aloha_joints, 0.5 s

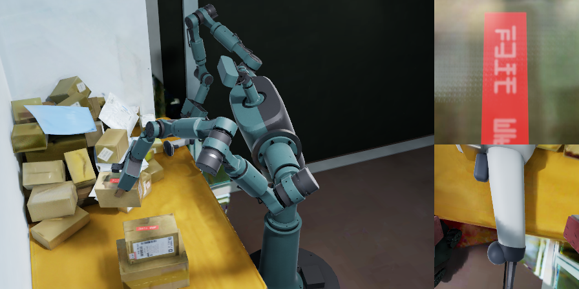R joints 57 43 51 115 -81 -39 1, 409 -535 82, 42 18 -89, 39 -92 0, 86. L joints -77 78 44 -100 -125 41 -57, 680 160 340, 43 -21 -88, -18 -97 15, 75. Base. Head 0 72. Camera 543 1433 1350, -12 -82 -56, -99 14 0
[-1.350, 1.367, 0.772, -1.744, -2.178, 0.709, -0.987, 0.87, 0.998, 0.755, 0.890, 2.003, -1.412, -0.683, 0.017, 1.00, 0.000, 0.000, 0.000, 0.001, 1.259]

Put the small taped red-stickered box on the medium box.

[-1.616, 1.369, 0.937, -2.115, -2.045, 0.647, -1.362, 0.74, 0.998, 0.755, 0.890, 2.003, -1.412, -0.683, 0.017, 1.00, 0.000, 0.000, -0.001, 0.001, 1.260]
